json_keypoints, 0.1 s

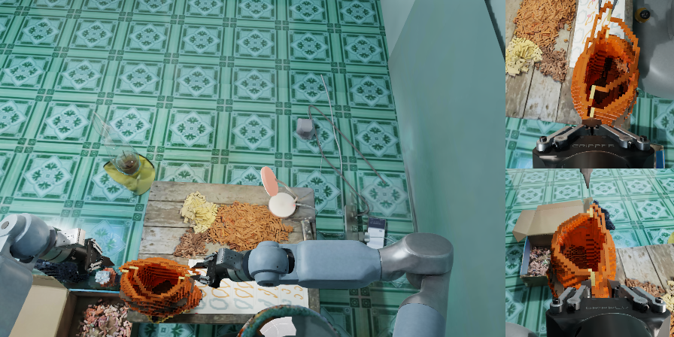R 292 217 213, 6 70 -71, 100 -10 -1, 24. L 296 441 242, 4 -34 -94, -99 -12 0, 0. Camera 43 36 1321, 47 2 -88, 5 -100 0
{"right": {"points": [284.0, 132.9, 298.1, 269.9, 219.5, 213.4, 313.4, 215.3, 213.1]}, "left": {"points": [291.6, 481.4, 354.8, 286.4, 439.3, 242.1, 306.3, 441.8, 242.0]}}

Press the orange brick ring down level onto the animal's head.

{"right": {"points": [283.9, 145.5, 297.6, 281.9, 230.7, 212.5, 301.8, 228.8, 212.5]}, "left": {"points": [291.8, 481.4, 354.9, 286.7, 439.3, 242.2, 306.5, 441.8, 242.2]}}
